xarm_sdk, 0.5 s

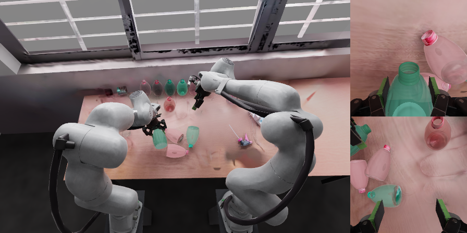R 546 -98 196, -14 44 -89, 94 -21 -26, 88. L 393 124 94, -23 -24 -94, 29 -94 18, 69. Camera -107 8 1219, 49 1 -87, -1 -100 -2
right.set_servo_cartesian([546.4, -98.3, 195.7, -163.9, -22.5, 71.0])
right.set_gripper_position(850)
left.set_servo_cartesian([393.3, 124.1, 94.0, 169.4, 16.5, 13.9])
left.set_gripper_position(667)

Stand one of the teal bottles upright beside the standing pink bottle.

right.set_servo_cartesian([539.7, -107.2, 199.0, -164.8, -19.1, 70.8])
right.set_gripper_position(849)
left.set_servo_cartesian([393.2, 135.2, 119.4, 171.0, 15.3, 13.5])
left.set_gripper_position(282)
